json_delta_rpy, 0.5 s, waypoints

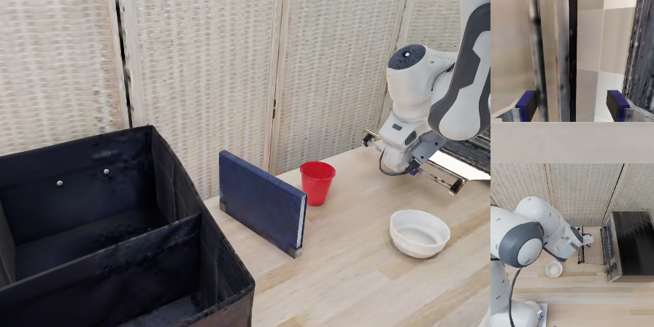R 402 -321 81, -1 -50 -87, 0 -87 50, 79. Camera -93 517 560, 72 -48 -50, -54 -84 3

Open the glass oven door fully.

{"arm": {"position": {"x": 2.2, "y": 2.5, "z": -40.4}, "rotation": {"roll": -0.1, "pitch": -0.3, "yaw": 0.1}}}
